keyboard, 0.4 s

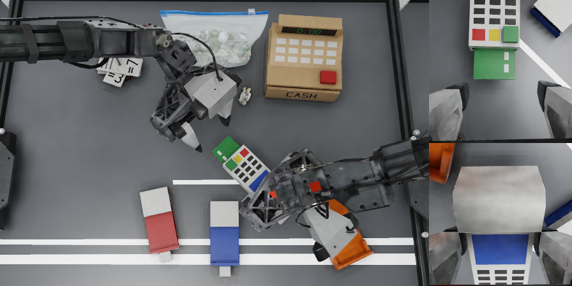R 94 773 135, -14 98 14, -72 0 -70, 55. L -11 732 232, 38 82 -42, -69 -5 -72, 62. Camera 826, -1 96 28, 100 1 0

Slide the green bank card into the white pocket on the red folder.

R> x41 L> d6 f11 s5 i1 e1 l1
